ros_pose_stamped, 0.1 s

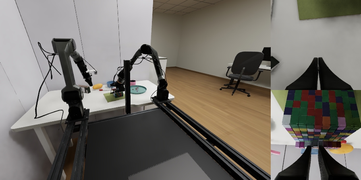R 291 -10 84, 71 8 -70, -12 99 -1, 12. L 314 219 135, -1 -26 -97, -100 -5 2, 0. Camera -613 165 442, 85 -34 -39, -37 -93 0
right_pose: {position: {x: 0.2912, y: -0.0103, z: 0.0841}, orientation: {x: -0.056, y: 0.920, z: 0.018, w: 0.387}}
right_gripper: {position: 0.0116}
left_pose: {position: {x: 0.3135, y: 0.2190, z: 0.1347}, orientation: {x: 0.721, y: -0.681, z: 0.086, w: 0.097}}
left_gripper: {position: 0.0000}

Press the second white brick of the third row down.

right_pose: {position: {x: 0.2867, y: -0.0105, z: 0.0961}, orientation: {x: -0.057, y: 0.920, z: 0.019, w: 0.388}}
right_gripper: {position: 0.0107}
left_pose: {position: {x: 0.3135, y: 0.2190, z: 0.1348}, orientation: {x: 0.720, y: -0.681, z: 0.086, w: 0.097}}
